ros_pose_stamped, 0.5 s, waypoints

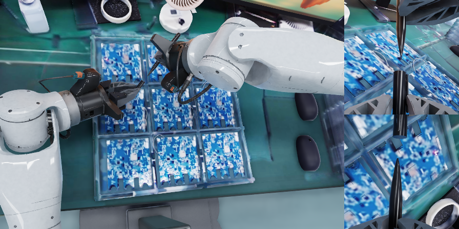R 454 61 164, 42 28 -86, 39 80 46, 9. L 390 127 121, 41 -85 -33, -72 -53 46, 11. Camera 137 183 722, 29 -23 -93, -7 -97 22
right_pose: {position: {x: 0.4539, y: 0.0608, z: 0.1642}, orientation: {x: 0.248, y: 0.932, z: 0.199, w: 0.172}}
right_gripper: {position: 0.0089}
left_pose: {position: {x: 0.3897, y: 0.1274, z: 0.1212}, orientation: {x: 0.778, y: -0.246, z: 0.398, w: 0.418}}
left_gripper: {position: 0.0108}

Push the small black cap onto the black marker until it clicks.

right_pose: {position: {x: 0.4485, y: 0.0663, z: 0.1607}, orientation: {x: 0.247, y: 0.933, z: 0.199, w: 0.172}}
right_gripper: {position: 0.0000}
left_pose: {position: {x: 0.3948, y: 0.1228, z: 0.1250}, orientation: {x: 0.778, y: -0.247, z: 0.398, w: 0.418}}
left_gripper: {position: 0.0000}
